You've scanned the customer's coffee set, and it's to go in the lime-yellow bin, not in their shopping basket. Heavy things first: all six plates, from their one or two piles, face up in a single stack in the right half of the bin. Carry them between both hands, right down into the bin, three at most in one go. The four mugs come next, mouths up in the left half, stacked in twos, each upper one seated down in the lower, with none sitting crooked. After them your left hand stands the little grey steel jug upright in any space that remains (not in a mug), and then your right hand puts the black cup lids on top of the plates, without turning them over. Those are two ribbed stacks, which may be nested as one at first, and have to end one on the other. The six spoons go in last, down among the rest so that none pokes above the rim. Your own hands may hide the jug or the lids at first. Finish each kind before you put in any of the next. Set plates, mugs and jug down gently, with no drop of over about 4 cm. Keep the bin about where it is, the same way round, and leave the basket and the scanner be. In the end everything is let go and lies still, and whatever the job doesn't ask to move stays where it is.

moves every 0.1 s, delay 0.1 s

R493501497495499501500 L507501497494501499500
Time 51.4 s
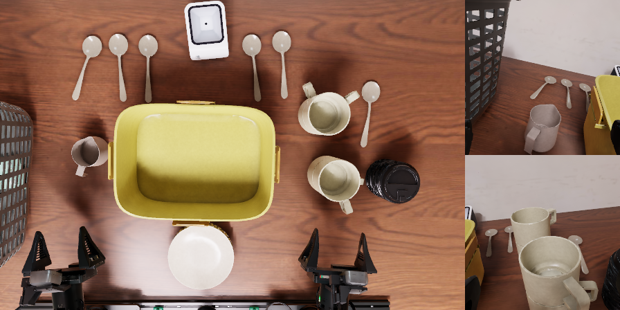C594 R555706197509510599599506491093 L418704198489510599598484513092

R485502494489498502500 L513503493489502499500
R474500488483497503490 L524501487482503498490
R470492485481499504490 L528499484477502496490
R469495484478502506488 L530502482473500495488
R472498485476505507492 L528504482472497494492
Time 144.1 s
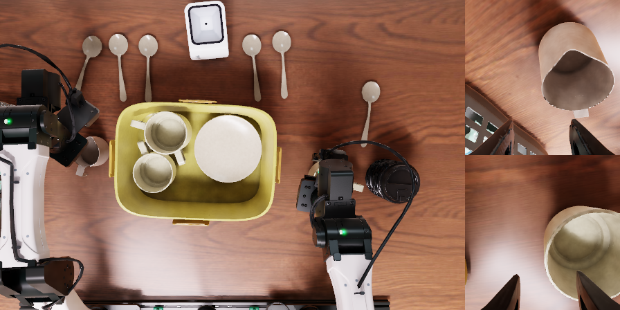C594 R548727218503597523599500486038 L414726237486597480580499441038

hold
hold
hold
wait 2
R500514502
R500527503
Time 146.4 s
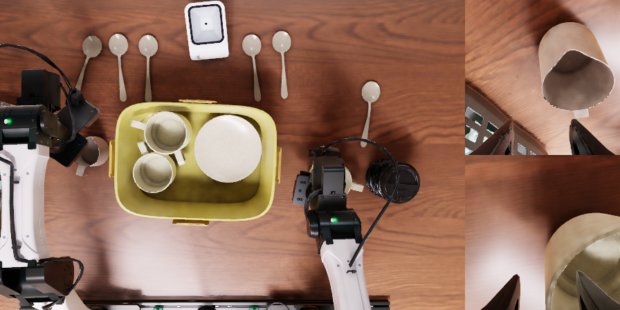C594 R548740219503597524599500486026 L414726237486597480580499441038

R500499501500500500486
R500499501500500500495
R500499501500500500495
R500499501500500500495
R499473506503498499495
R499447512506496499495
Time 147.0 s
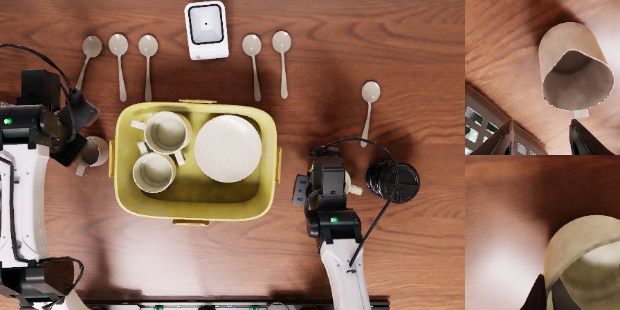C594 R548740218503597522599500486006 L414726237486597480580499441038

R498421514508489499495
R496402515510484499495
R493401511507478499495
R490409508504474498495
R480423505503470497495
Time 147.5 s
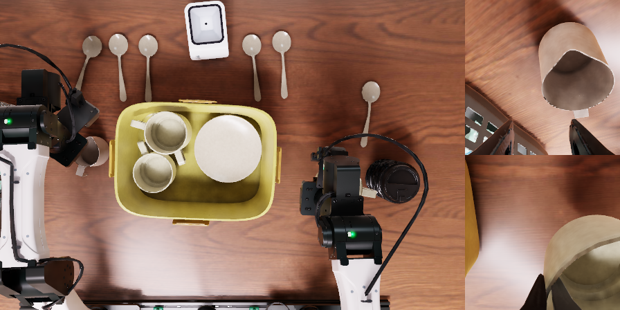C594 R547713218500598518600500499006 L414726237486597480580499441038

R471436504502467497495
R455458502500463498495
R445473500499461498495
R435485497499459499495
R431492495498458500495
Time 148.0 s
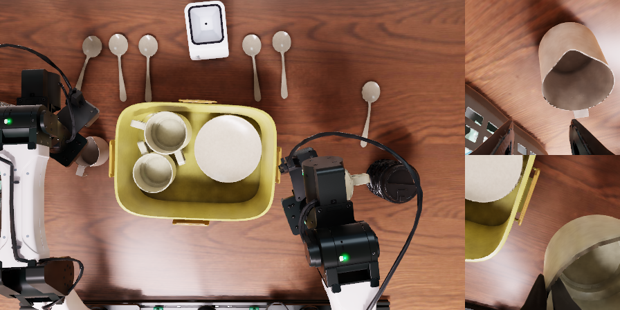C594 R533692218496599513592498540006 L414726237486597480580499441038

R429494494499458501495
R428495493499458502495
R428494492502458504495
R429493491504458505495
R430492490506458507495
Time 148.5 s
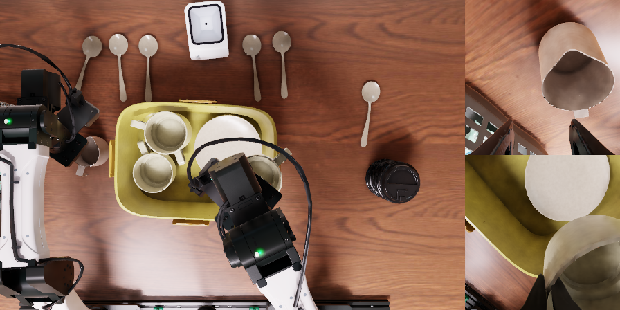C594 R503692216490599506559501581006 L414726237486597480580499441038

R430492490507458508495
R431494489507459509495
R431494488508458510495
R437498490508458510495
R441501492509458510495
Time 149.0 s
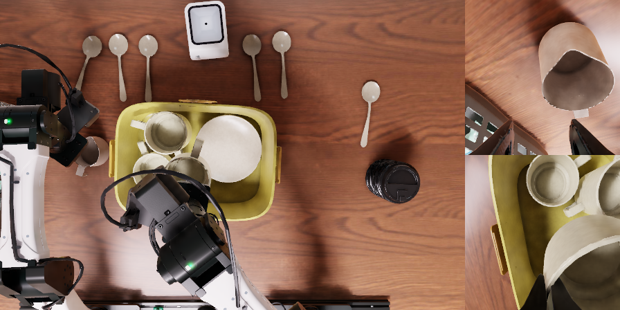C594 R479692213479598505517498599006 L414726237486597480580499441038

R456511494507458508495
R468519495505457505495
R483534496500461501495
R492547499496465497495
R497549499494475495495
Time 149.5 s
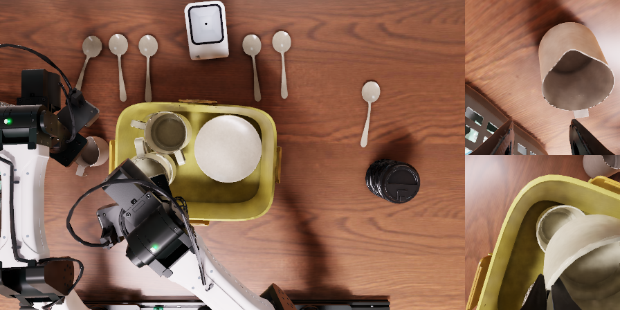C594 R463702213473596496465495594006 L414726237486597480580499441038

R499547498493484494495
R500526497495491497495
R500510496497495500495
R500501497499496501495
R500499496499497501495
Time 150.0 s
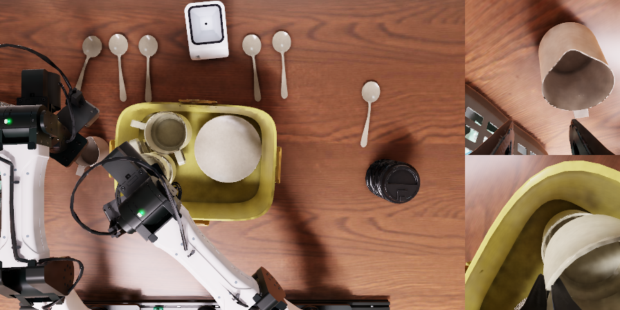C594 R462717213481597486451504587006 L414726237486597480580499441038

R500498497499497501495
R500498497
R499498498
R499498499
R499498499
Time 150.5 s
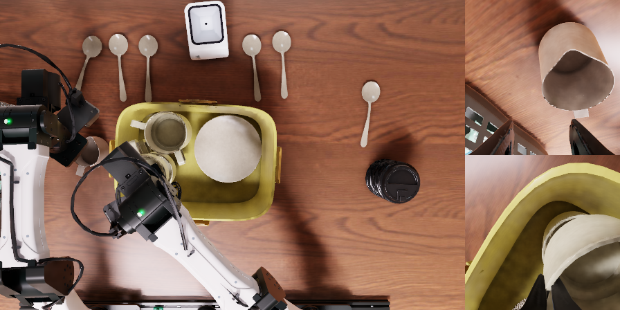C594 R462717213481597485449503586006 L414726237486597480580499441038

hold
hold
hold
R499498501
R499498501
hold
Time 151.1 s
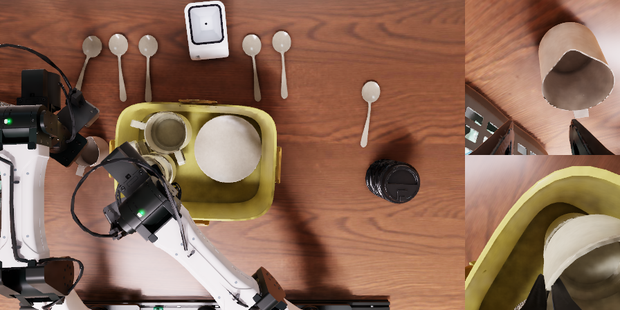C594 R462716212481597484449504586006 L414726237486597480580499441038

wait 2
R499503498501500498495
R498505496502499496495
R501509495503499495495
R504514494504500494495
R505519497502501494495
R506511501503502496495
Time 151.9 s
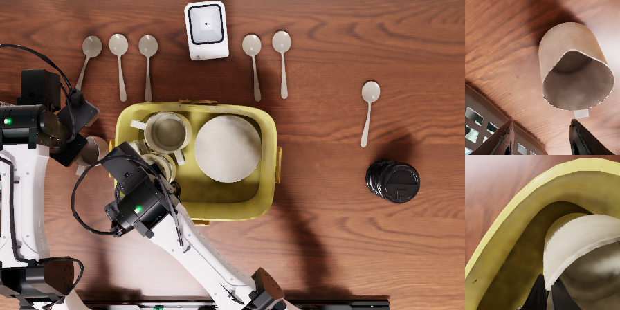C594 R462722212484597484448506585006 L414726237486597480580499441038

R504501503504502498495
R504500502503502498495
R504500501503501498495
R504500500503501498495
R504500500502501498495
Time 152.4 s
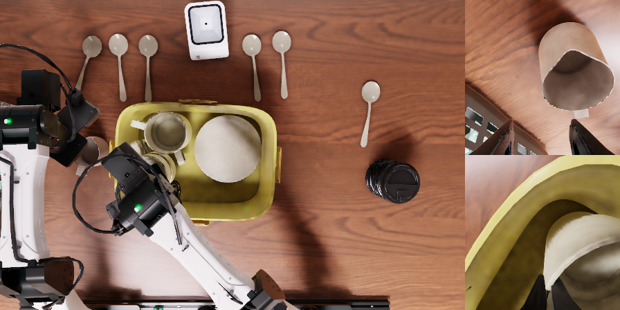C594 R462723212485598485449505586006 L414726237486597480580499441038

R504500500502501497495
R504500500502501497495
R504500501
R503500500
R503499500
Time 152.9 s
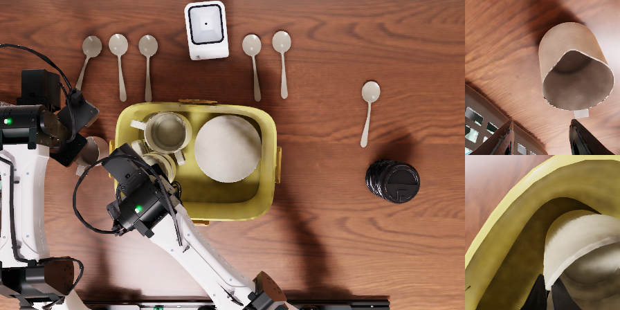C594 R463723213485598486449505586006 L414726237486597480580499441038

R503499500
R502499500
hold
hold
hold
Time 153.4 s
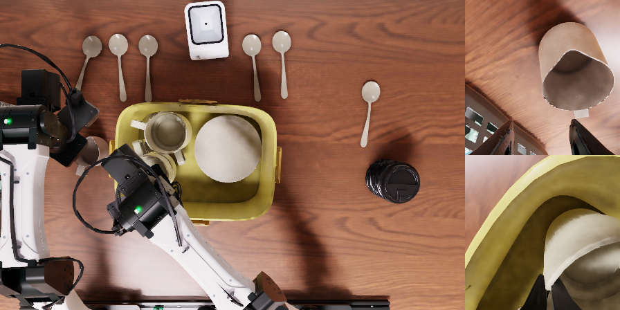C594 R463724213486598487450505586006 L414726237486597480580499441038

R500499501501500500522 L498512500501499500500
R500499501501500500522 L497524500
R498489501500500501515 L498534497
R495478500 L499535497
R504470503500504503500 L499521497
R516477504499508502500 L500507497
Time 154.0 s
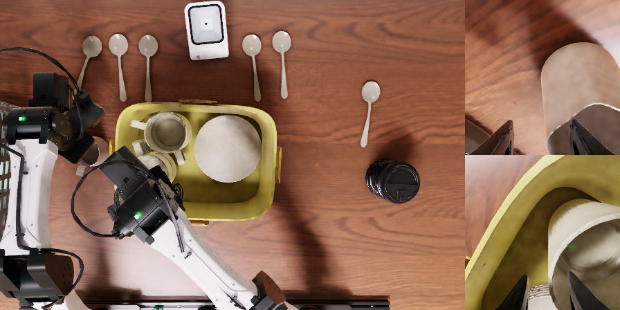C594 R465717213488599489450503587027 L413739237486597481581500441038

R542491502498516499509
R562490504500523500509 L500498501
R575487505503529501512 L500498501
R580488503503532501508 L500498501
R581494502502532500511 L500498501
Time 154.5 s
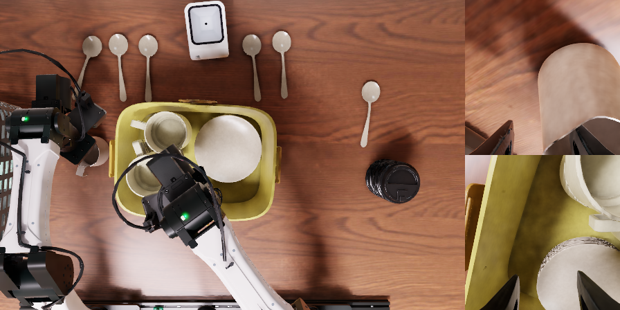C594 R486714214488599493473504596040 L413740237486597480581499441038

R581498502501532500507 L500498501
R580500502501532501510
R580499502502532501508
R579498502503532502511
R578498503503531503508
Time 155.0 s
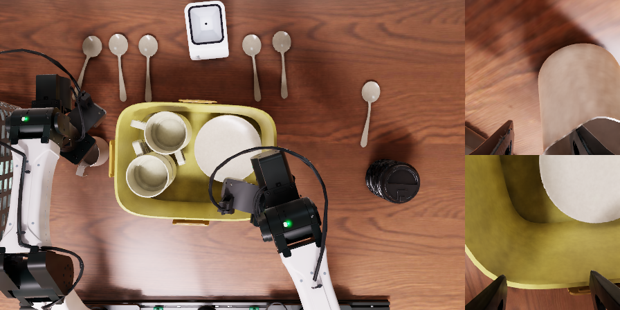C594 R523714214489599502519500598058 L413740237486597480581499441038

R577499503503530504511
R575499503503530506508
R576499507503529506511
R576498512504529507507
R575498512505528508510
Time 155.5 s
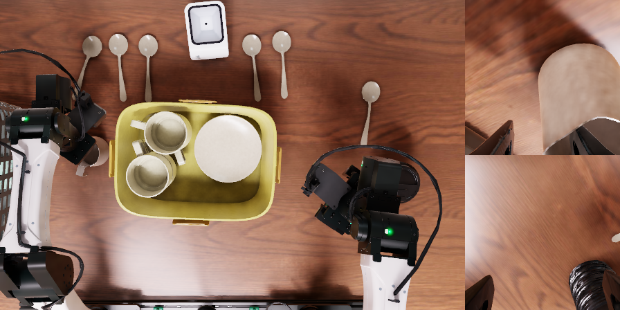C594 R559713214492599510561497579075 L413740237486597480581499441038

R575499513506528508508
R570502511505526509510
R565502510505524509506
R545511510505517508505
R528521510504511507500
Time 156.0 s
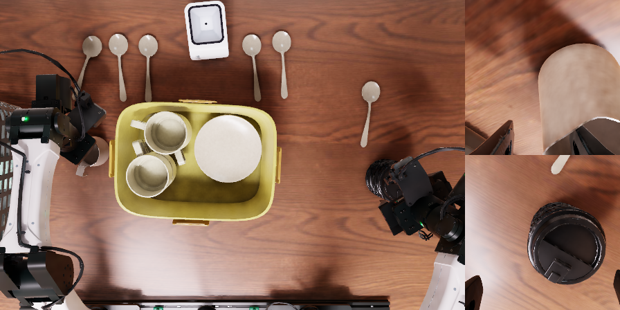C594 R591713214494598517587497549090 L413740237486597480581499441038

R510518510504505506500
R500515507502502507500
R496512504501501507500
R496510505501501507500
R496510505501500506500
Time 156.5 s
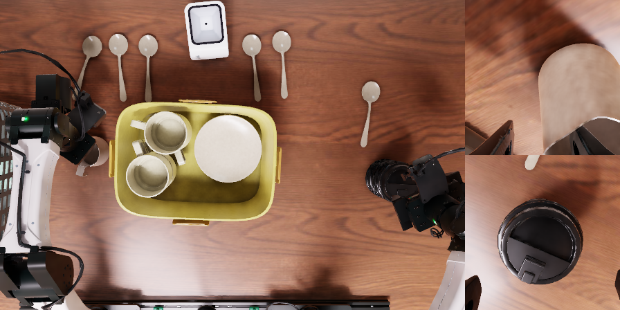C594 R596715216495598521590496543091 L413740237486597480581499441038

R496510504500500506500
R497509504500500505500
R498506502500500504500
R499501502
hold
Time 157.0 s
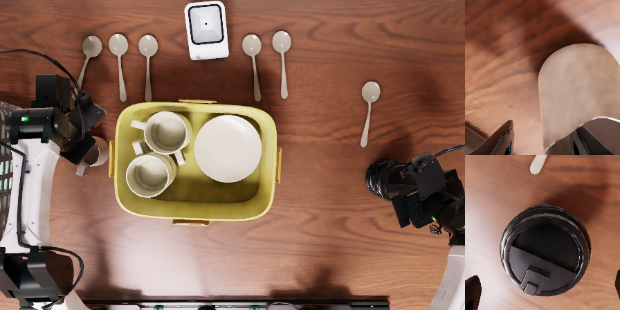C594 R595718217490597521591501542091 L413740237486597480581499441038

hold
hold
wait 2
R501498500
R501498501 L500499500500501500462
R501498501 L500499500500501500462
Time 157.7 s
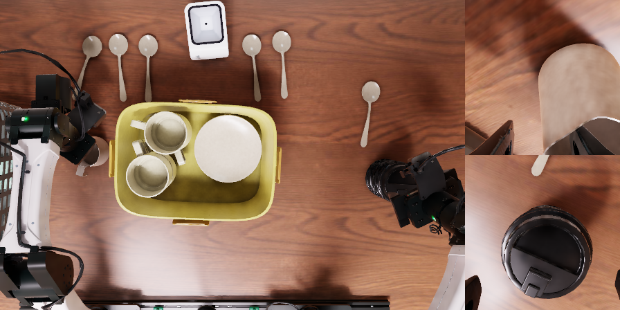C594 R595718217489597521591502542091 L413740237486597480581499441025

R501498501 L500499500500501500487
R502498501 L500500500499501500494
L500500500499501500494
L500500501500501500494
L500474506504501500494
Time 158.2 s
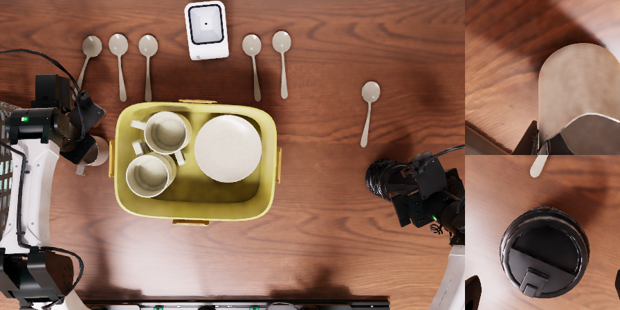C594 R596718217489597521591501542091 L413740237486597480581499441007

L500447509507502500494
L500424507510505501494
L500412504512507501494
L505411499517510502494
L511416498521513503494
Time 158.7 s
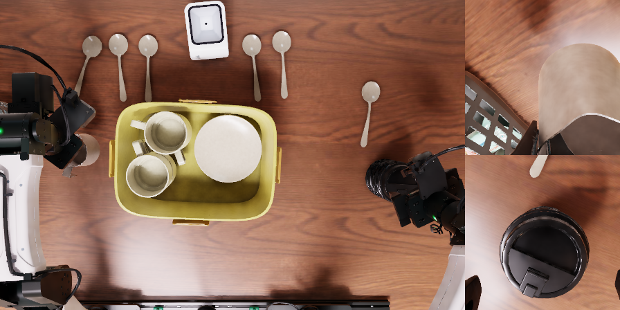C594 R596718217489597522591501542091 L413717238486598490579505438007

L522434490516515503494
L532450485511517503494
L549469482505520503494
L559481480502522502494
L570494476498524503494
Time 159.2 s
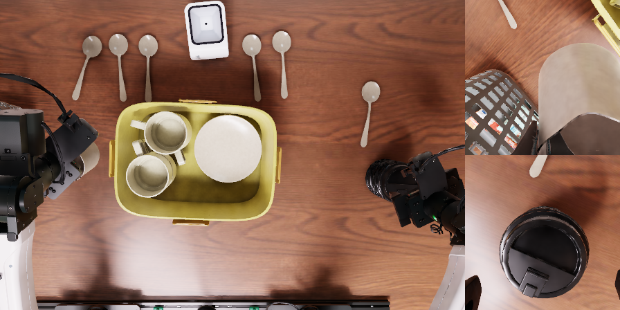C594 R596718217489597522591501542091 L425691235486598516565521427007

L576501475497524503494
L581506478497524503494
L582508481498523504494
L581509481500523504494
L581510482501522505494
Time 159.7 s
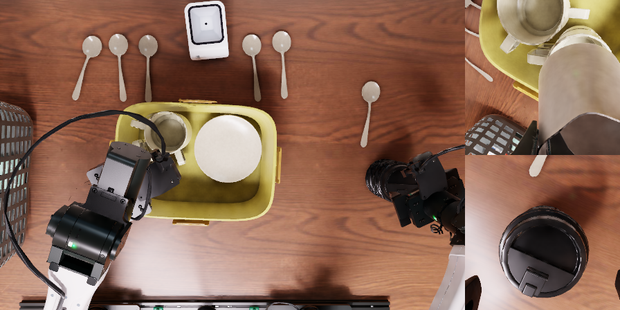C594 R596718217489597521591501542091 L458688226493598521535522409007

L571520485499521507494
L561529489498520509494
L535547494493518515494
L516560499489517519494
L499577502486512519494
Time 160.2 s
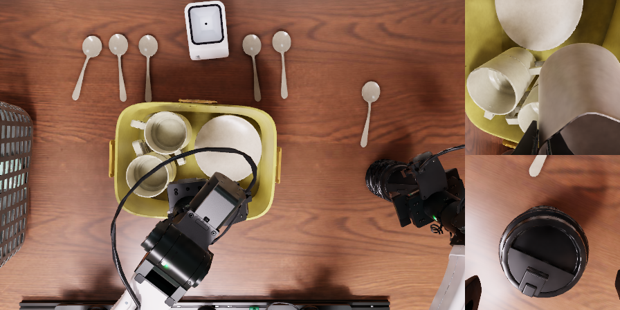C594 R596718217489597521591501542091 L483694219493598521506521402007

L489591502483508519494
L486583499486505515494
L486569498491503511494
L487542498495502508494
L489524497496501507494
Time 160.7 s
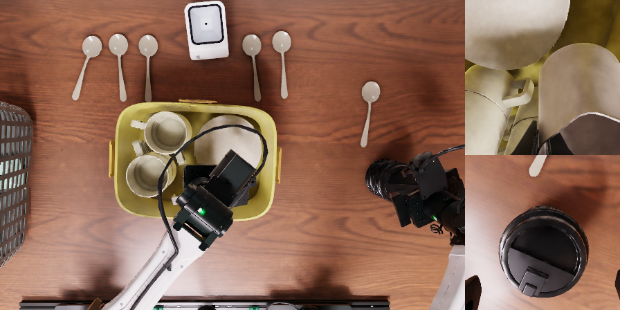C594 R596718217489597521591501542091 L483720220482598509495509400007

L492514498497501506494
L493514498498501505494
L493513498498501505494
L493513498498500505494
L495510499498500504494
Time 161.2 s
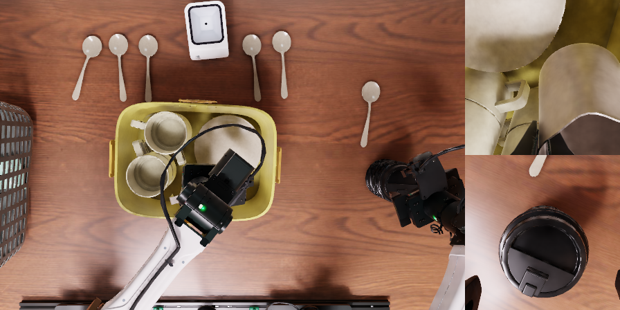C594 R596718217489597521591501542091 L481723220480598509494508400007

L496509499498500503494
L497509499498500503494
L498506499
L499503499
hold
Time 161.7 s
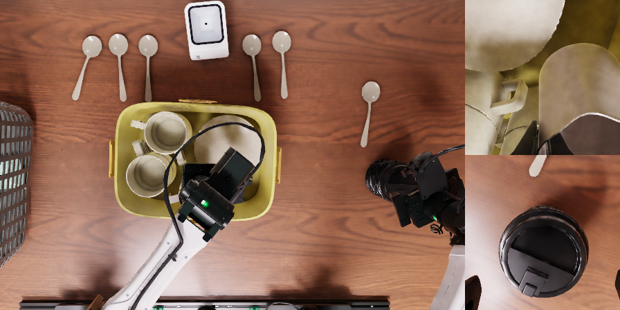C594 R596718217489597521591501542091 L480725220477597508494506400007

hold
hold
L500511500
L500523500
L499536498498500501494
L498542497497500502494
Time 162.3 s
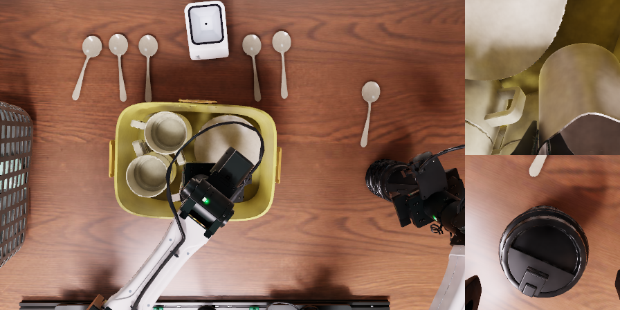C594 R596718217489597521591501542091 L480730220476597507494506400007

L499530498498500501494
L500514499500500499494
hold
hold
hold
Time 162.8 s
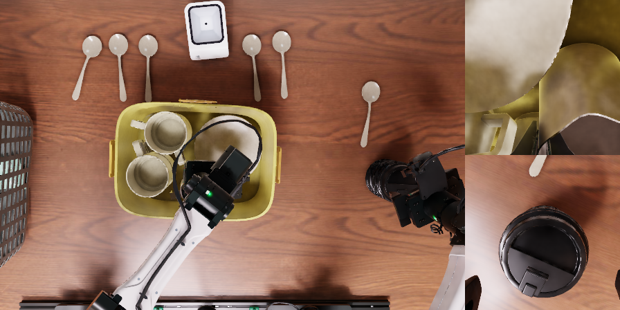C594 R596718217489597521591501542091 L480739220475597507493505400007

hold
hold
hold
hold
R499511500 L501500500500500500515
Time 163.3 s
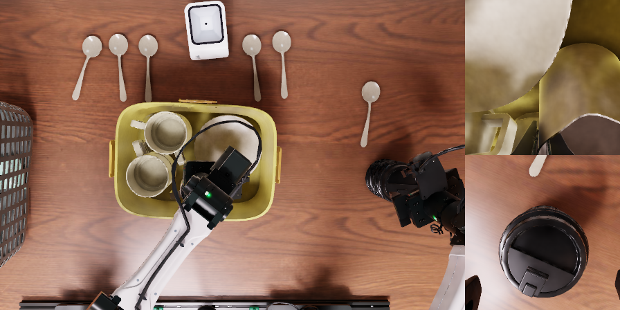C594 R596718217489597521591501542091 L480739220476597507493506400007

R499521500 L501500500500500500515
R498531498 L503477503503500498511
R495537494497500502500 L506453507505500495500
R494528493497500502500 L506433508508495493500
R494517493497500502500 L507418509512491491500
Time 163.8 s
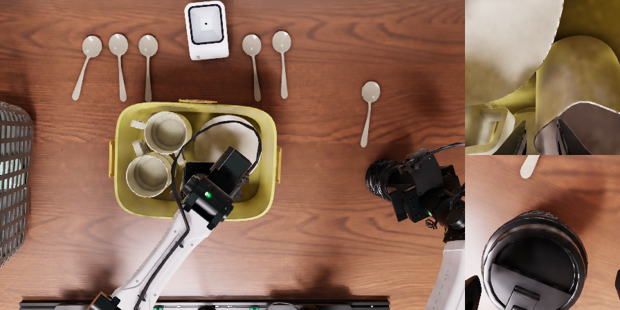C594 R597725219491597523591498542091 L479735219475597506493505400020

R495510494 L499420511515485489500
R495509494 L492429513516480488500
R495509494 L472449521514475489500
R495509494 L457464527513472489500
R496509494 L444476537513470488500
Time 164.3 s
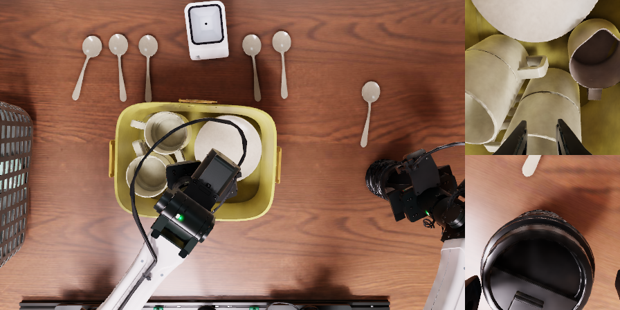C594 R596726218490597523591500542091 L475712225484597517515519403020

R497504497 L438482541513470487500
L436494543510471487500
R499498502 L437502543508473487500
R499498501 L440495546510474485505
R500498501 L442488550512475484505
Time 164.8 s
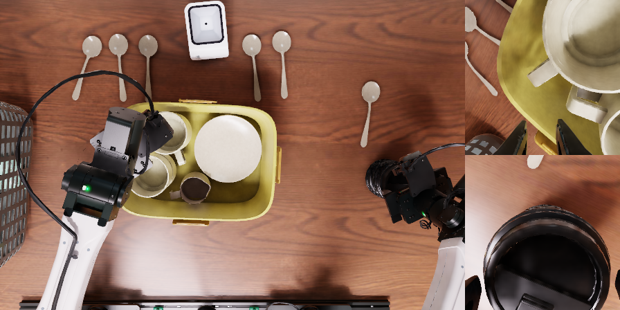C594 R596728216489597521591501542091 L447710245490595528557529423021

L443491552511476483500
L443493554511476481500
L449503548509476480500
L454511545508477480500
L470530531505480481500
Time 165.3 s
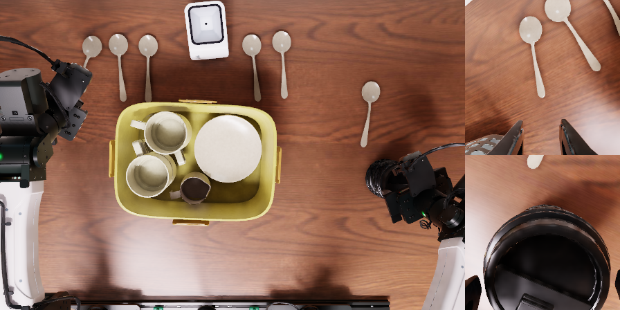C594 R596728216489597521591501542091 L419709265497592540585523453025

L481545521502482482500
L495562507500483482500
L502577501499484482500
L505576495497487485500
L505565494496490489500
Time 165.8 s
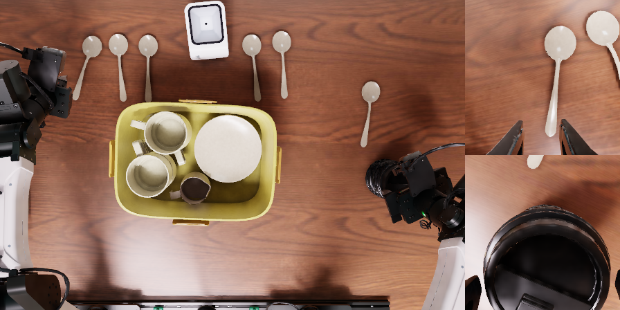C594 R596728216489597521591501542091 L411729273505587549596509475025

L504539496496494493500
L503519498497496495500
L502506500499498497500
L502504501
L501504500
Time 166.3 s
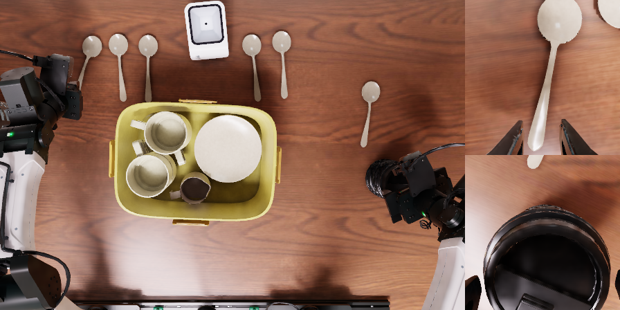C594 R596728216489597521591501542091 L412741272507588547598502481025

L501504500
L501503500
L500503500
L500503500
L500503500
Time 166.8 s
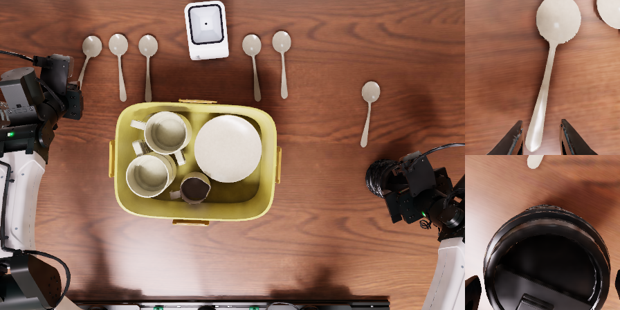C594 R596728216489597521591501542091 L413742272508588547598500482025

hold
hold
hold
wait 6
R500500500500500500460
R500500500500500500460
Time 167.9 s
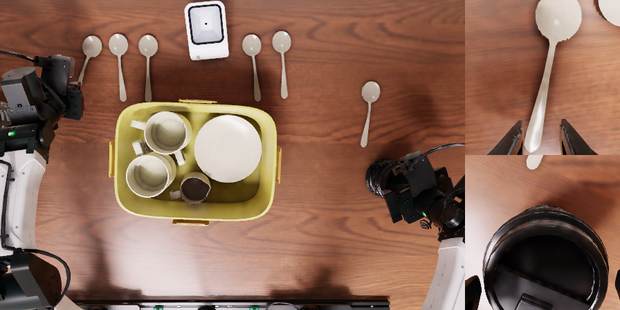C594 R596728217489597521591501542085 L413742272508588546598500482025

R500500500500500500460
R500500500500500500460
R500500500500500500460
R500500500500500500460
R502477504503500498490
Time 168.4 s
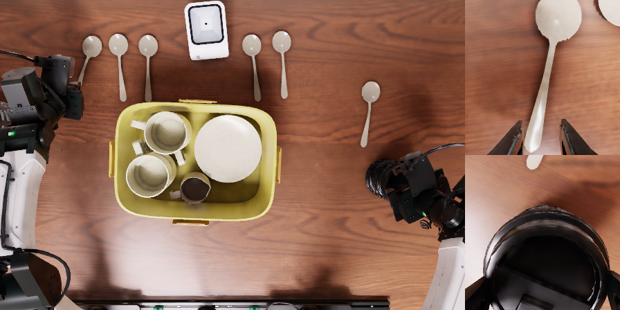C594 R596728217489597521591501542077 L413742272508588546598500482025

R504454507506500496490
R504436506506498495490
R501429503505496496490
R494437503502491497490
R489447504499487498490
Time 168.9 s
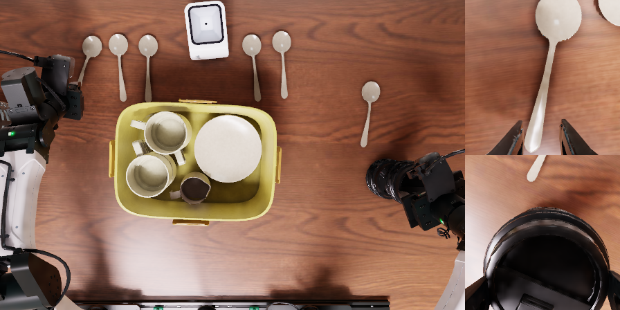C594 R596708218491597524590498544077 L413742272508588546598500482025

R477460507498484498490
R468473510497483498490
R448489509496482499490
R434496507496482499490
R423501508496482499490
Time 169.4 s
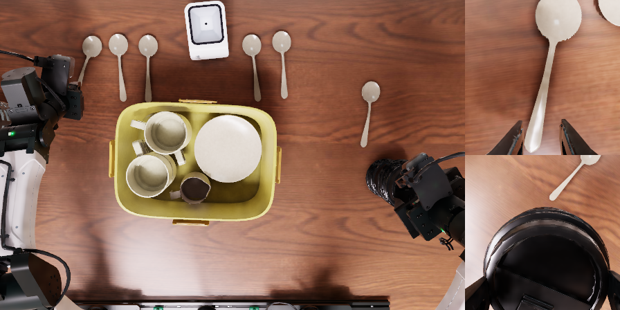C594 R582690221489597522578495562077 L413742272508588546598500482025

R420501507497484499490
R421503511498487499490
R422507515497488500490
R422507515497489500490
R423508516496489500490
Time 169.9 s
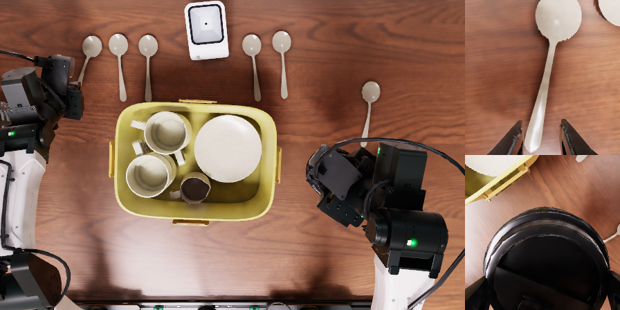C594 R546688226483597518556494583077 L413742272508588546598500482025

R422512514495489500490
R422514515496488499490
R426520515496488500490
R431526514497488501490
R449543509494489499490
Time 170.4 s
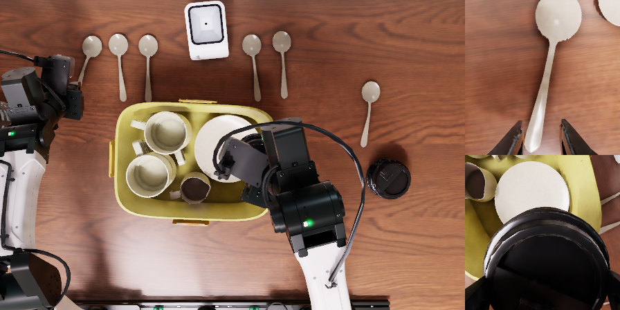C594 R512689232478596514535495593077 L413742272508588546598500482025

R462556505492490498490
R480565503495490499490
R491574498496489499490
R502571492495491499490
R506554491496494500490
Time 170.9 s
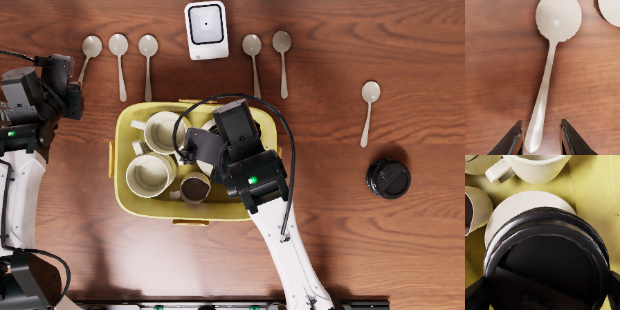C594 R499713237477597509522497597077 L413742272508588546598500482025

R505534493498496501490
R503525493498498501490
R504521494497499500490
R504521494497500500490
R504516495
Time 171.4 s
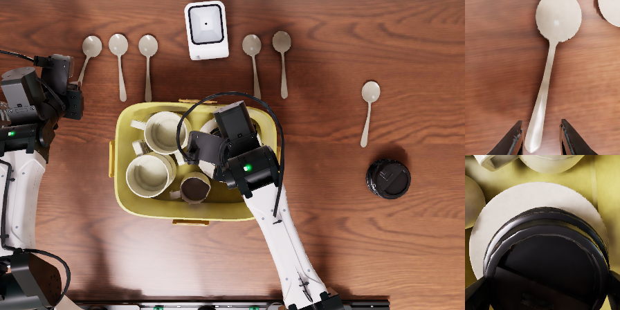C594 R499726236477597506518498598077 L413742272508588546598500482025

R504514493496500500490
R504510494497500500490
R504510494497500500490
R504510494497500500490
R504510494497500500490
R503507496
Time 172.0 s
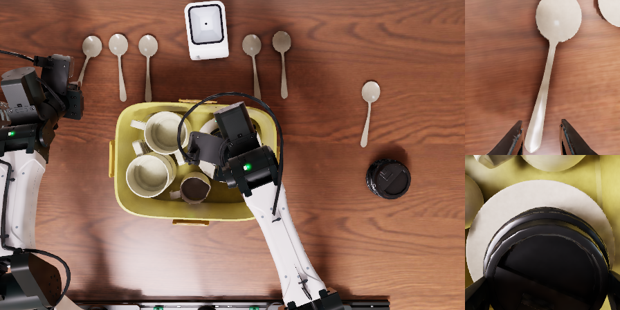C594 R500729236477597505517499598077 L413742272508588546598500482025

R502503498
R501502499
hold
hold
hold
